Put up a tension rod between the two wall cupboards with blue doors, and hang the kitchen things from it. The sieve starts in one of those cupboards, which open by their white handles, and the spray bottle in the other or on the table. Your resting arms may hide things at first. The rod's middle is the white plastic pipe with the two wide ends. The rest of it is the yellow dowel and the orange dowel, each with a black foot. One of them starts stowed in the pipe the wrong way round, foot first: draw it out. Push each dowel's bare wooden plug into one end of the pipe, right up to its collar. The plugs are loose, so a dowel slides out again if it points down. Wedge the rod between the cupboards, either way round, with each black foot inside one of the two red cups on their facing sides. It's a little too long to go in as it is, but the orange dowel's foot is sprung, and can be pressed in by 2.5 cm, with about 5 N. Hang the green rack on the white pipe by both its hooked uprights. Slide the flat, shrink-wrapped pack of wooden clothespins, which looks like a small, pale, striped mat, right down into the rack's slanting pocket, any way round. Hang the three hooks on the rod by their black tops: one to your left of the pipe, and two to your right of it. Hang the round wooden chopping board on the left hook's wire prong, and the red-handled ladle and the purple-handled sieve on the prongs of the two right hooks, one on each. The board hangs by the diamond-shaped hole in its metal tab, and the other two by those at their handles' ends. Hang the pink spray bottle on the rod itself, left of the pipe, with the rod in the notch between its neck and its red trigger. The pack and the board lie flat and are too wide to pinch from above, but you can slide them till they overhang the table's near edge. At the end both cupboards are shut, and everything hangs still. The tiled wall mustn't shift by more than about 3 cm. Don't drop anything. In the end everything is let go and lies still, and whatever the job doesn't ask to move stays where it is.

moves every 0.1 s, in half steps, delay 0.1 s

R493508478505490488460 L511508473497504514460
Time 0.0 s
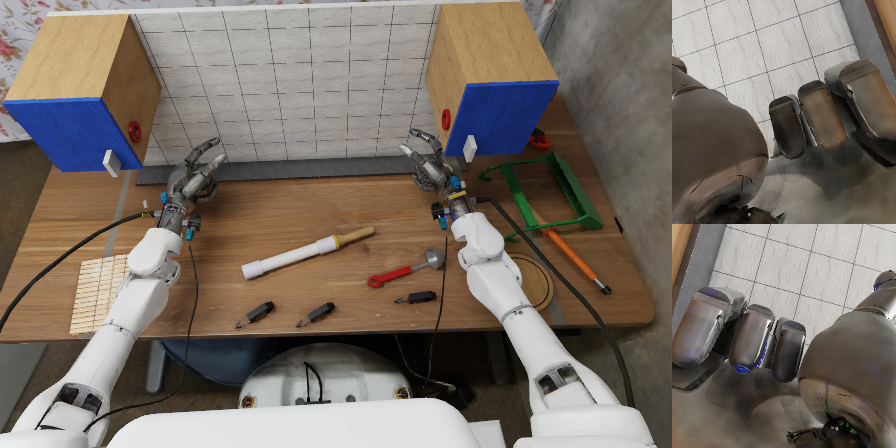C558 R542686414411486544467454418094e588666271 L440687408588487545467552579094e407665264

R486516455507482478460 L523516447497508528460
R494518464505486482477 L520512455497508522485
R490518459505484482495 L526512453497508522500
R485518449507480476500 L529516443496508530500
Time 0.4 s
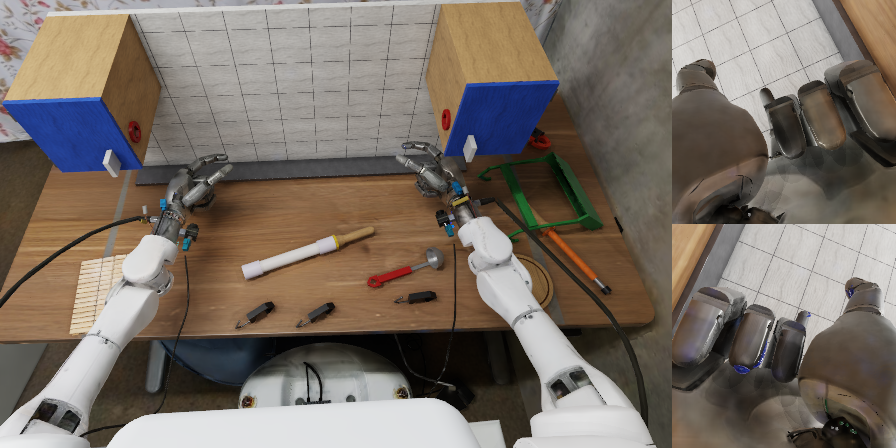C558 R539688406406496533471463412046e592664269 L443689400591504541462547579052e401663257

R492516464505486482500 L524512455497508520500
R488516465505484482500 L528512457495508520500
R482520455509480474500 L529516447494510530500
R484524453510478470500 L533518442494512534500
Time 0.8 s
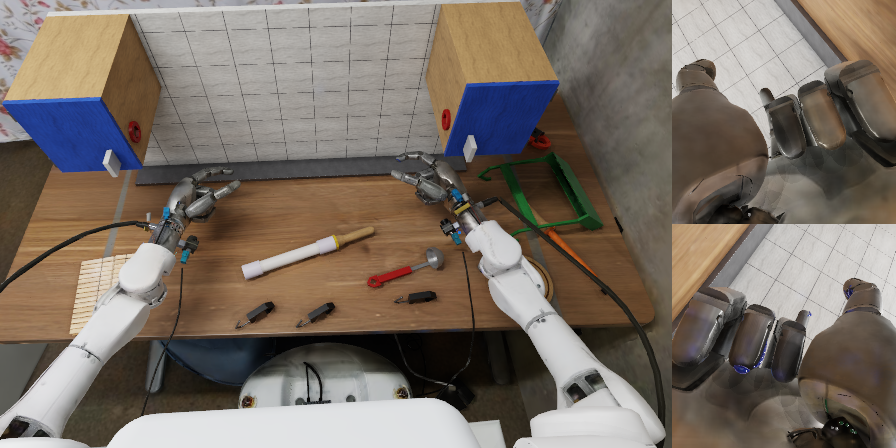C558 R537691399403508523476470408046e596662268 L447692392591520537458543580052e395659251

R482524455510476470500 L537518444494512534500
R480520459510476470500 L537518448494512536500
R482518465510478470500 L537516452496512536500
R482518467510478468500 L534516456496512534500
